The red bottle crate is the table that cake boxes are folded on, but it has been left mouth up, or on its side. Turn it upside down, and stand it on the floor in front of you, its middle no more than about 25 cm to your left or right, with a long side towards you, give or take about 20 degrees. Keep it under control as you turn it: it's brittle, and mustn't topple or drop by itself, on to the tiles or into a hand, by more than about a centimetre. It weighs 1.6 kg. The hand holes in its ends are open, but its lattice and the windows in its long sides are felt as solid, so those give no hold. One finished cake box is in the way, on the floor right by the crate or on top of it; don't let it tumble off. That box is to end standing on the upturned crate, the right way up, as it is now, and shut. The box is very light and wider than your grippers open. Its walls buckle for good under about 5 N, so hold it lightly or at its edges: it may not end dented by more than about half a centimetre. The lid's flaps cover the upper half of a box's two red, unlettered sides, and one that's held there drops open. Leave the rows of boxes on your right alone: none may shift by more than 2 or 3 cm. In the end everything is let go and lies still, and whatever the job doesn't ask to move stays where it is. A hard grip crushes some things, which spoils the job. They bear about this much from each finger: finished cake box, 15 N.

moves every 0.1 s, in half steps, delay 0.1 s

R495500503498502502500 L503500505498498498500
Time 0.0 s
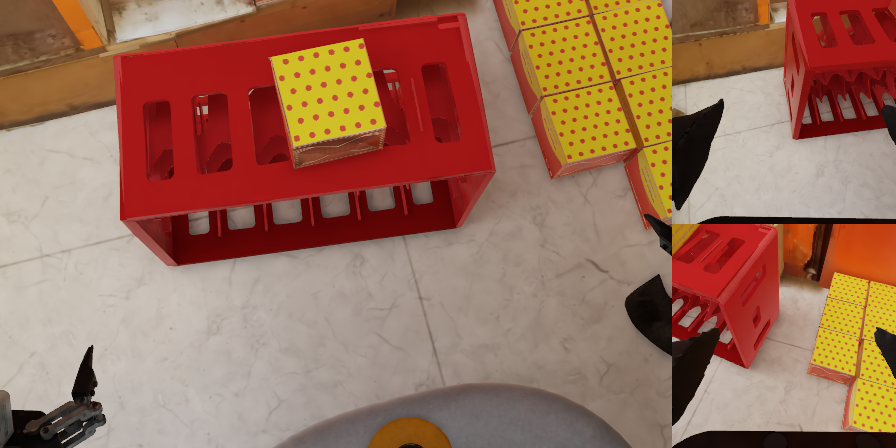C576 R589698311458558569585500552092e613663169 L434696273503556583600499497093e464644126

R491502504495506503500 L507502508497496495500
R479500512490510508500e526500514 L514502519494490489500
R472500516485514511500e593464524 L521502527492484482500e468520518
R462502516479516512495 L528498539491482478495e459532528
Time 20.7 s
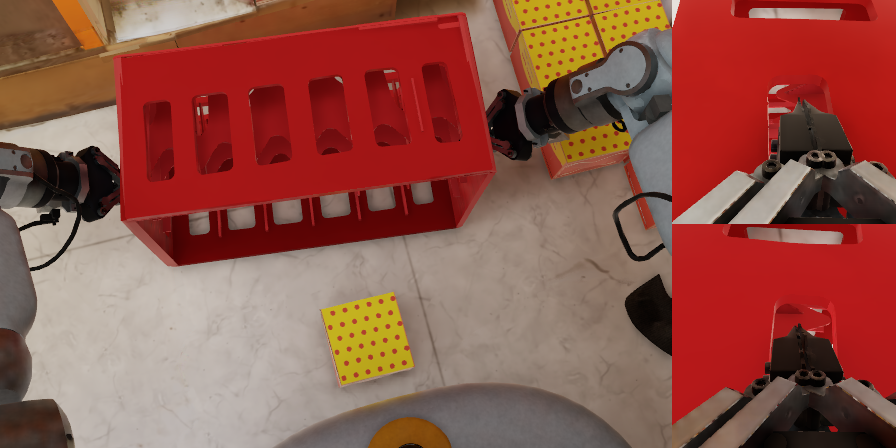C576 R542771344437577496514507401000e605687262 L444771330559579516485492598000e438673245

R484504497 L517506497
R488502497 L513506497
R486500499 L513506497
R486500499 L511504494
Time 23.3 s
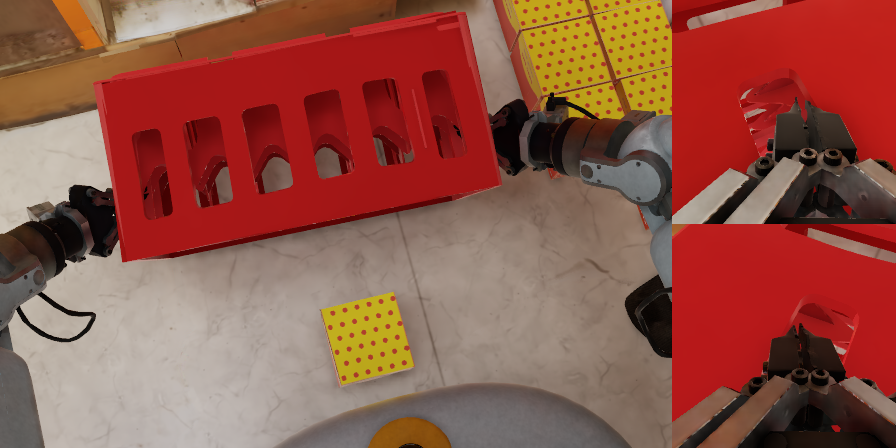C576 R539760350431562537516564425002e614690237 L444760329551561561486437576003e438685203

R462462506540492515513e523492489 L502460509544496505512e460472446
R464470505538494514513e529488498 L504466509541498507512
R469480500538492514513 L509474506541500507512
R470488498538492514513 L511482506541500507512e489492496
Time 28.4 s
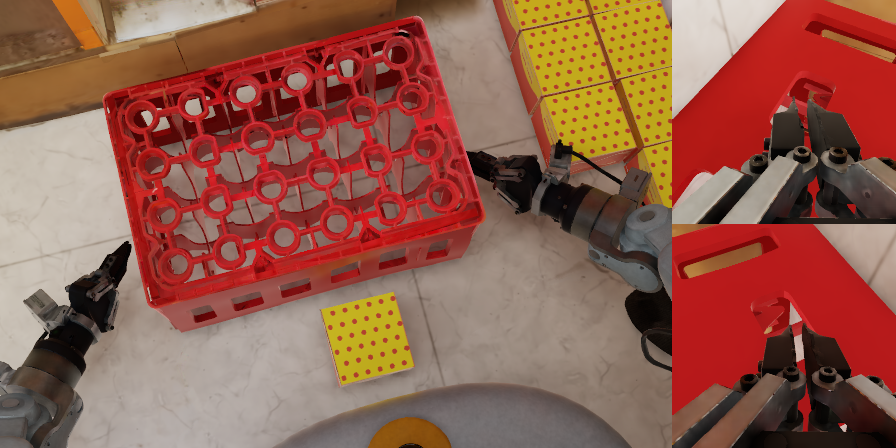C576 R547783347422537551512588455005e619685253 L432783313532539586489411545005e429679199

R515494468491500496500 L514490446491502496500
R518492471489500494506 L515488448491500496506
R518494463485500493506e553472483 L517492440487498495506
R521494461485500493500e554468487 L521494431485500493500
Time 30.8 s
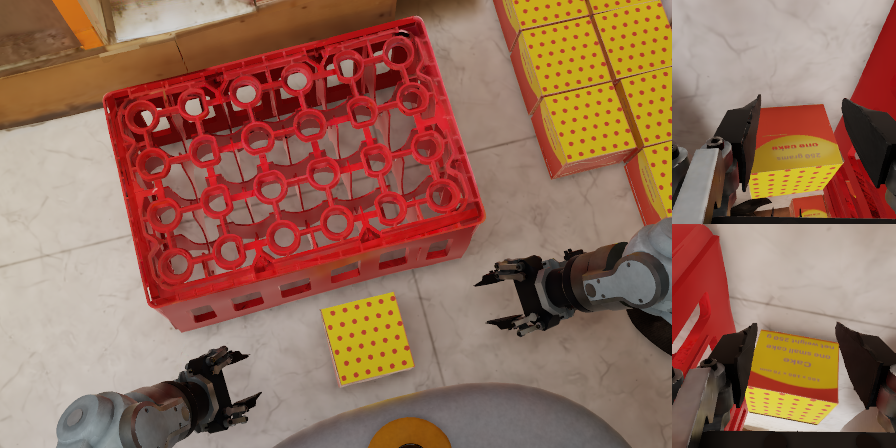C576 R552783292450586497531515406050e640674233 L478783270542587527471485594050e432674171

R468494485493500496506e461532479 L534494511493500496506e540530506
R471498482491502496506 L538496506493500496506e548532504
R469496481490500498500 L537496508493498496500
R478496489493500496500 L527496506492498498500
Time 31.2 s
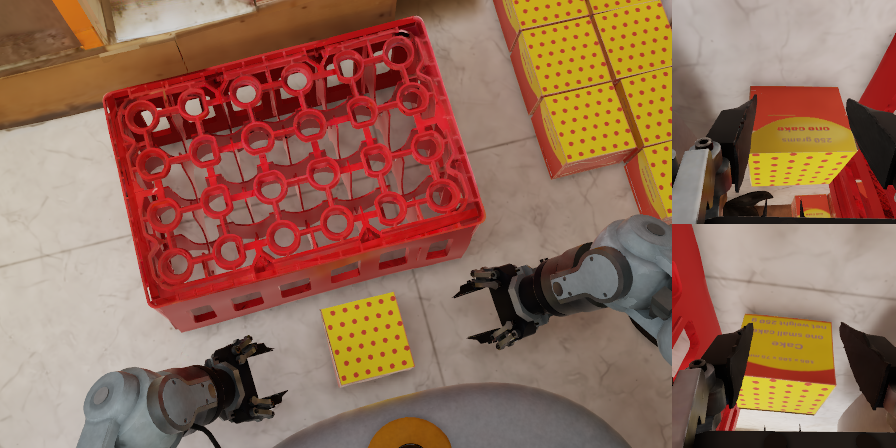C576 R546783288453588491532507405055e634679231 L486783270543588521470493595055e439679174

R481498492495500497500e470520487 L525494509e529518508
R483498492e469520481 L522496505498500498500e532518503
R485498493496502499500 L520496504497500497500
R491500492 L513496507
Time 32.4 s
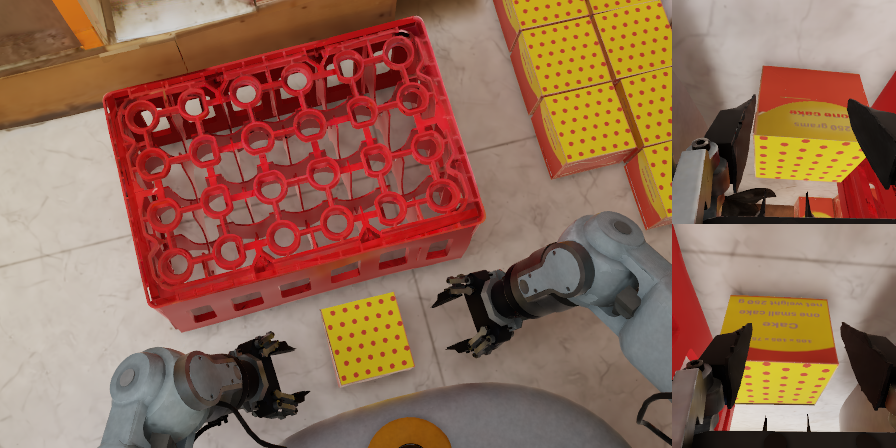C576 R539782285455588486531500405056e626684229 L493782271545588515469500595056e447684176

L503498505
L501498504
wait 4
R498506502 L503506503
R494514501 L505512503
R484530501500504502500 L511530506500504500500
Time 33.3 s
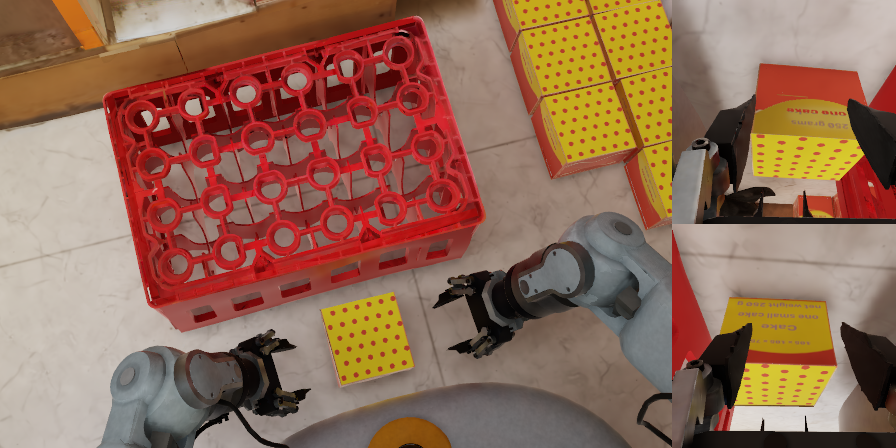C576 R540783284456589486531500405056e625685229 L493783271545588515469499595056e448685177

R475540501 L514544509500506500500
R474552496498506500506 L518554510500506500506
R474552498498506500506 L519556508498506502506
R480536498 L514540503
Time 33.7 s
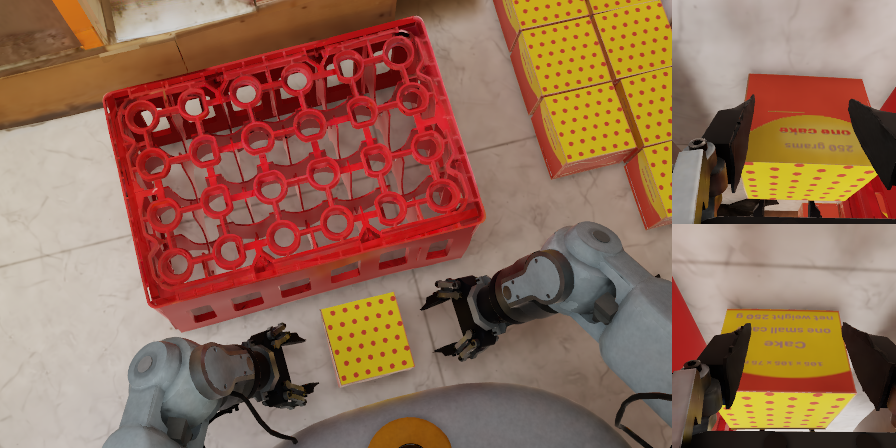C576 R535792284455588487527500404060e620687229 L497792274545588514473499596060e450688182

R484530501500502500500e472512496 L511530504
R481528502e472512496 L510530502500502500500
R480524498 L514528503
R489516502500502500500 L506518499
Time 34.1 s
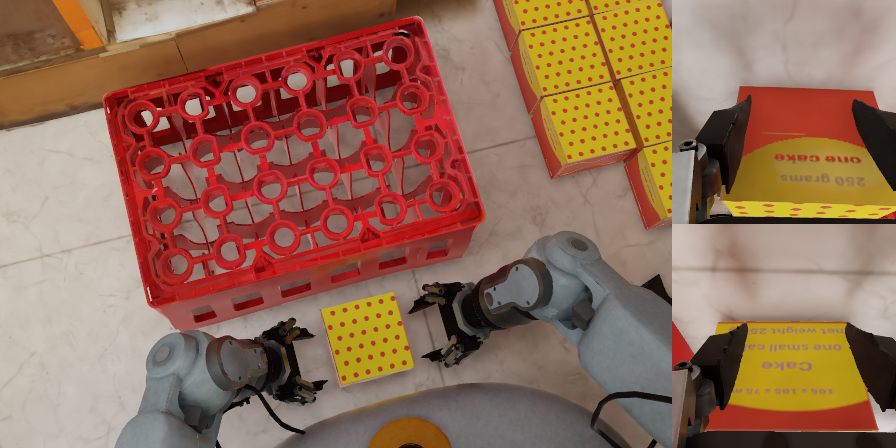C576 R532797284455588487526500403061e615690229 L499797276546588513474499597062e453689186

R487510501 L508512500
R486510499 L510512500
R484508499 L514512501
R488508499 L510510500
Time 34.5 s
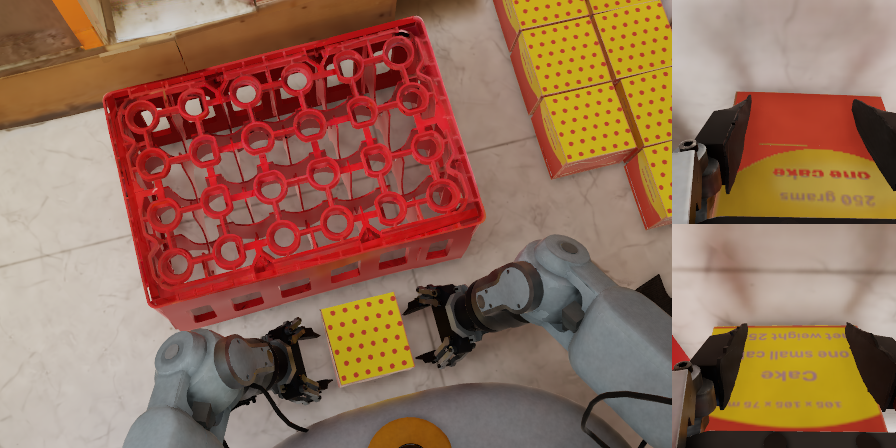C576 R530800283455588488525499403061e613690229 L501800276546588513474499597062e454690188

R485504501 L510506500
R485502501 L510504500
R485502501 L510502500
R487500501 L508502500
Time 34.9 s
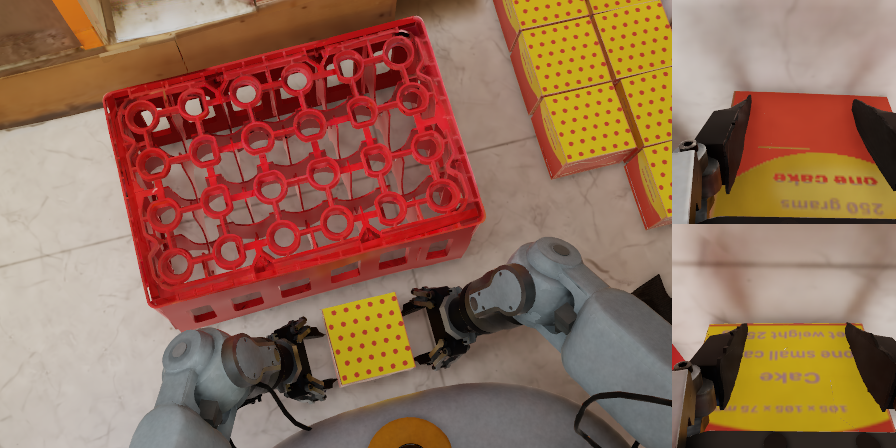C576 R529801283455589488525499403061e612691229 L502801276545588513474499597062e455691188

R486498499e506498510 L510502500
R486498499e506498510 L510500500
R488496499 L510500500
R490496500 L511498498
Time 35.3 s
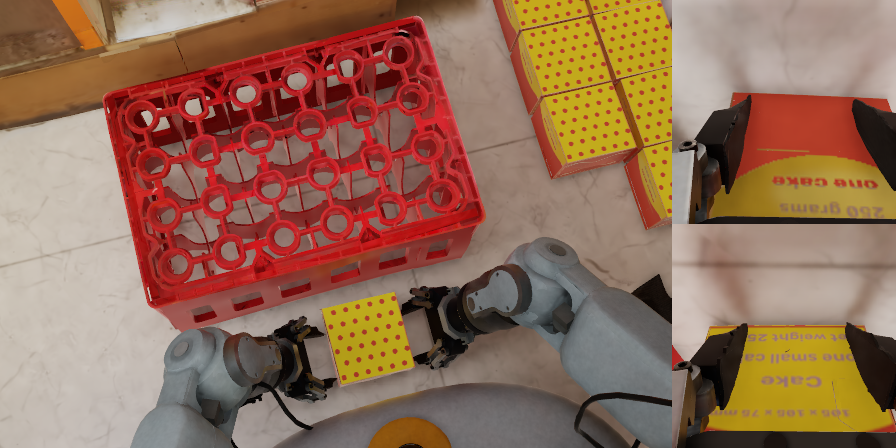C576 R528801283456589488525499403061e612691230 L502801277545588513474499597062e456691189

R490496500 L511498498
R488496499 L511498498
R490496498 L511498498
R490496498 L511498498
R490496498 L511498498
R490490498 L511492498
R492482498 L511484498
R493458496 L509460496
R493438496 L509442496
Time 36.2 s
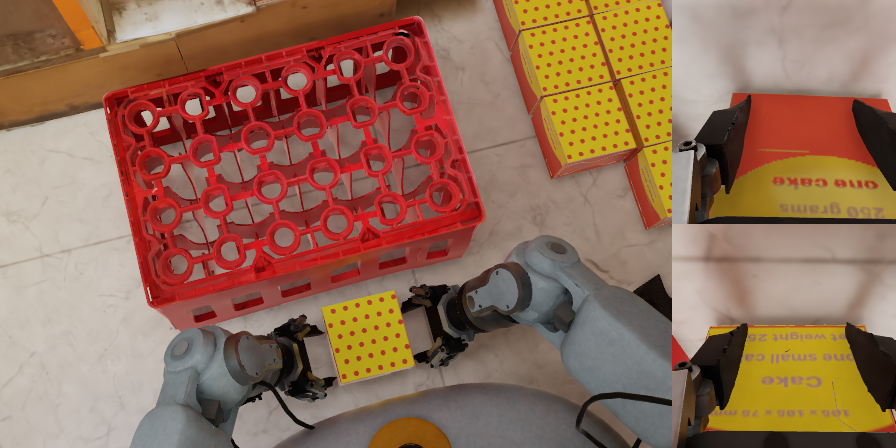C576 R528799283456589488525499403061e613690230 L502799277544589513474499597062e455691188

R492414498 L510416500
R492398498 L511400498
R492388498 L511390498
R492386498 L511386498
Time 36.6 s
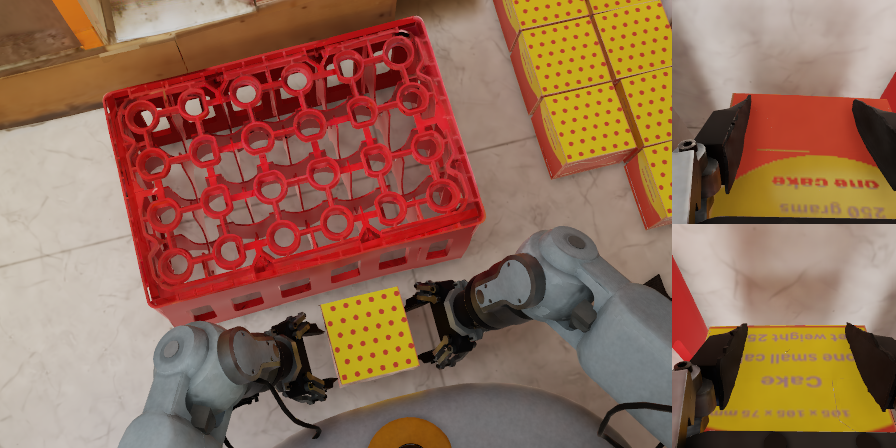C576 R529783282456589487525499403061e619688228 L502783276544589512474500597062e451688183

R494386499e522488484 L513386499
R494386499e522488491 L513386499e482488490
R491388504 L509388506
R487390512 L504392511
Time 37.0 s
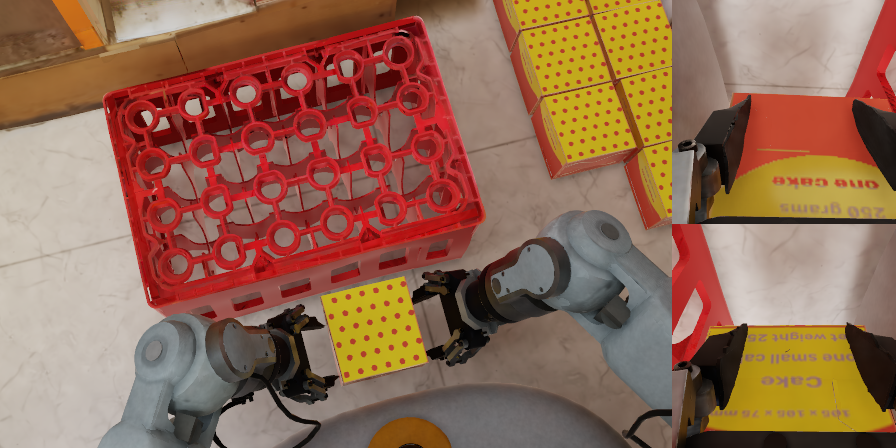C576 R529759282456589487525498403061e624685228 L503758275545589512474500596062e445685181

R477402532 L493406533
R469414549 L485416550
R463442559e492498584 L479444559e454492570
R460464563e488496585 L474466562e456488570
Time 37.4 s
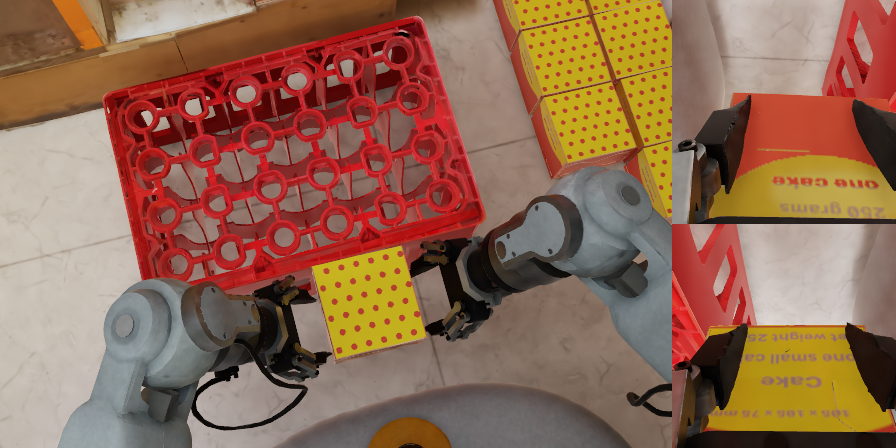C576 R526744289455589488524499403061e624685236 L499744282545589513474499596062e441685187

R466480552 L481482551
R466490552 L481492551
R463496558 L480498557
R463498559e470496563 L479498561e484492564
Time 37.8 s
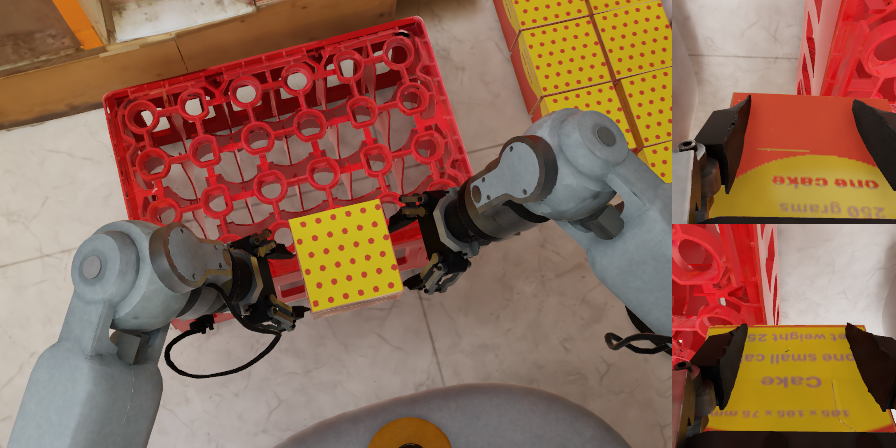C576 R519740301455589489525500403061e620685250 L493740295544589514474498597062e435683199

R463498559e472492564 L479500559e482488564
R463498559 L477502559
R463498559 L477502559
R463504559 L477506559
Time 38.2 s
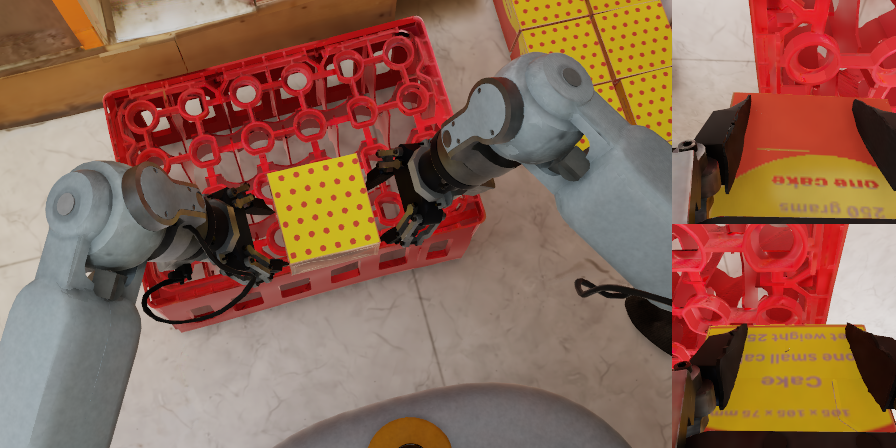C576 R512740316455589489525500403061e611684263 L486740309544589514474498597062e433682212

R465508556 L480510555
R470510547 L484512546
R478506528 L492508529
R481510521e489492522 L496512520e496492526
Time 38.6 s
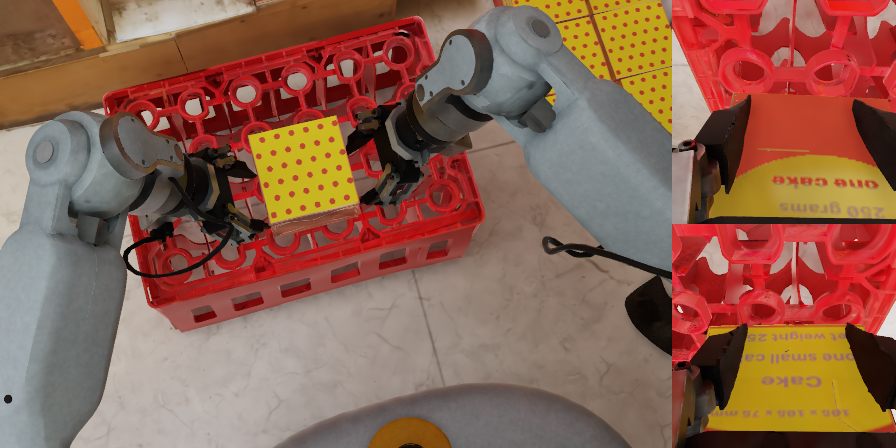C576 R508742325455589488525500403061e605683270 L481742318544589514474498597062e434681220

R484512519e491492521 L498514518e497492524
R486510517 L501514516
R487508514 L501512515
R487506512 L502508511
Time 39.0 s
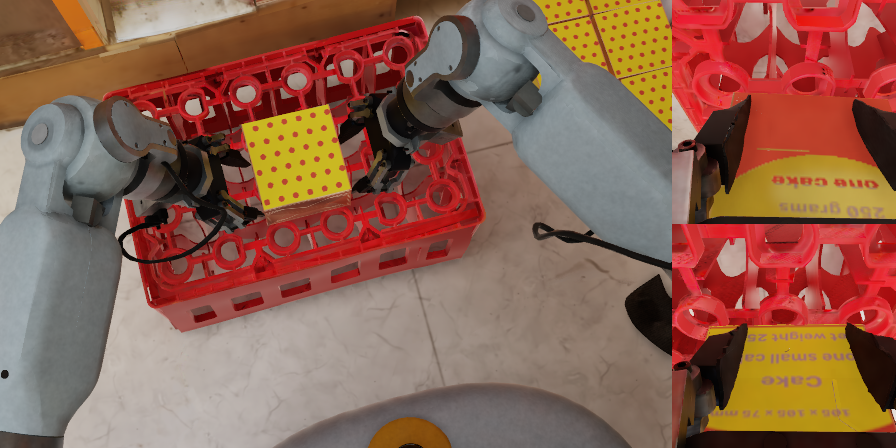C576 R506745329455589488525500403061e602682273 L480744322545589513474499597062e434680224

R489502506 L505504507
R491504502 L505506503
R491506502 L506510501
R491508502 L506510501
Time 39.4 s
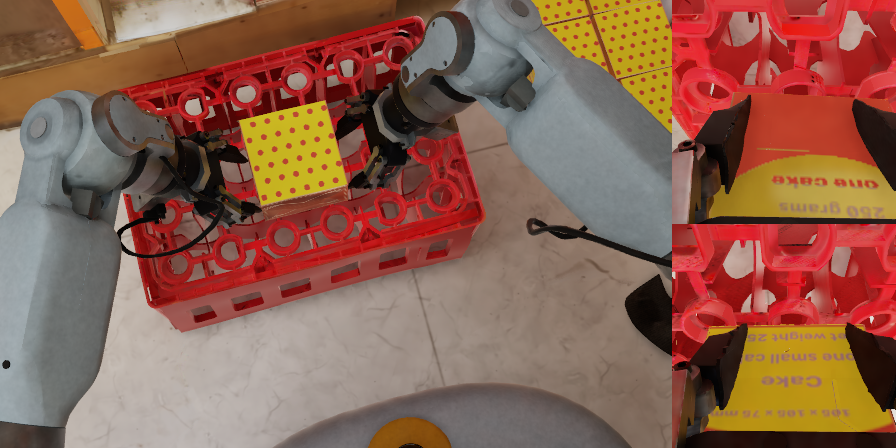C576 R505746331455589488525500403061e601682274 L479746324545589513474499597062e434680225

R491506502 L508508502
R492506500 L508506502
R494504499 L508506500
R494500499 L508504500
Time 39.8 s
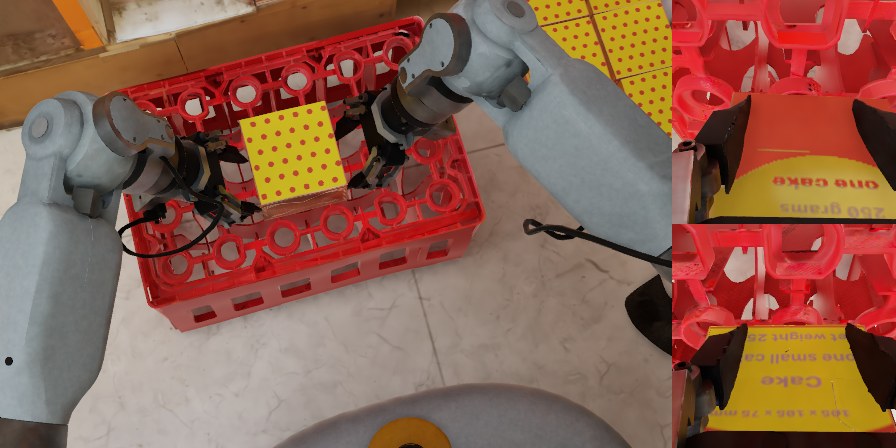C576 R505748331455589488525500403061e600682274 L478747324545588513474499597062e435680225

R492498498 L509502498
R492498498 L509502498
R493498496 L509502498
R493498496 L509502498
R495498497 L509502498
R494498499 L509502498
R492498498 L509502498
R496498499 L505500497
R500496500 L501500496
R510490502502500502500 L491494492500502500500
R520484504 L484486490
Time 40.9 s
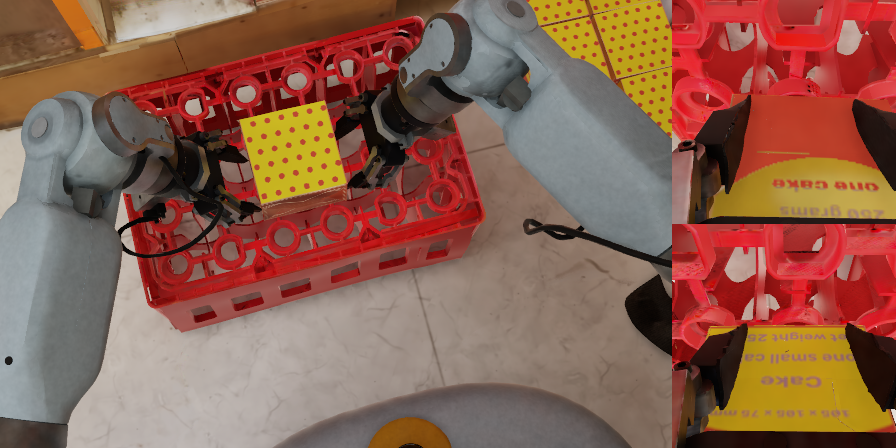C576 R505748331455588488525500403061e601682274 L478747324545588513474499597062e434680225

R531472507508500502500 L472474488506502501500
R537464508512502503500 L464464488512500503500
R540452503518502504500 L465452484518498504500
R541442499522500505500 L470442479522500505500
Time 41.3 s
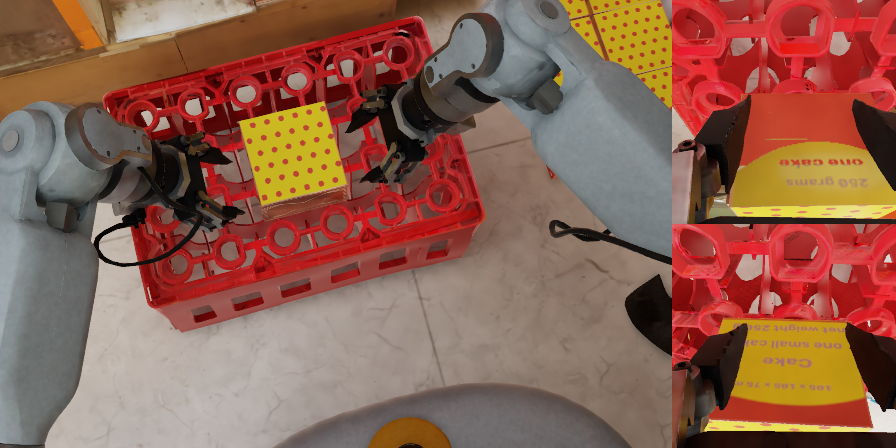C576 R511740332452588495525508404061e609681270 L472740322544588519475491596062e430678217

R545436491523500505500 L468436469523500507500
R548434486527500506500 L469434463525500507500e483494408
R547442479525500505500 L472440457525500507500e493494407
R544448477523500507500 L476446458523500507500
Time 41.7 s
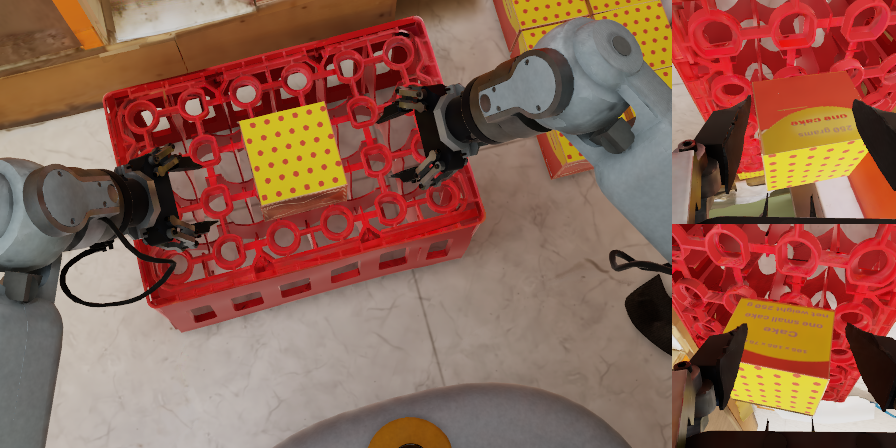C576 R519729330449586508525523406061e621680263 L467729316540586532476476594062e426676204

R532462482518500504500 L480462469515500505500
R525476487510500502500 L488476481510502502500
R513488497e505504478 L494490490e510506480
R510498502e497508487 L495498495e512508490
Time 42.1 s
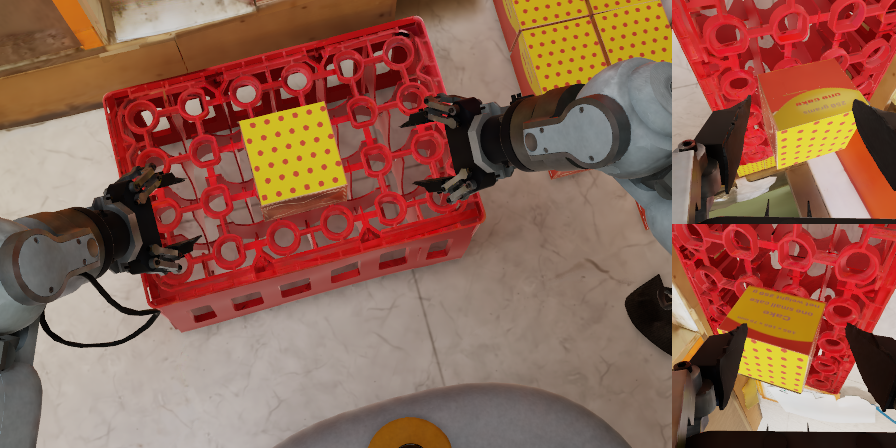C576 R524722326446583516524534409061e629678254 L464722311538583541477466591062e424675192

hold
R503500503 L496500499
R503502503 L497502497
R503502503
hold
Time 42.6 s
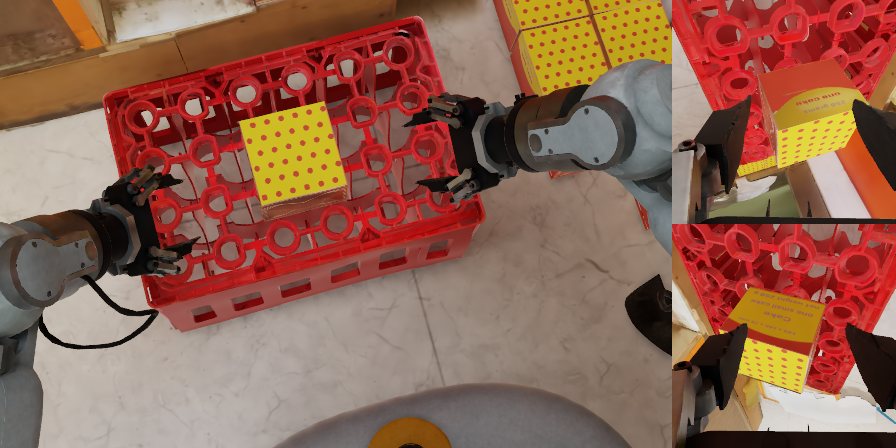C576 R524722326446583517524534409061e629679253 L464722311539583541477466591062e426676192

hold
hold
hold
hold
